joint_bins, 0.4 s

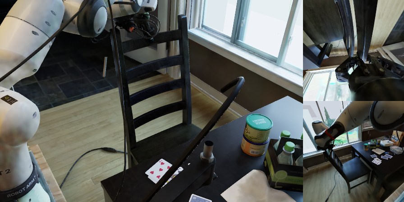R joints 28 53 11 -61 -25 135 51, 730 476 213, 41 9 -91, 3 99 12, 30. Camera 12 -609 738, 46 69 -56, 83 -56 0

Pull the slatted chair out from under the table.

124 126 125 118 125 126 125 165
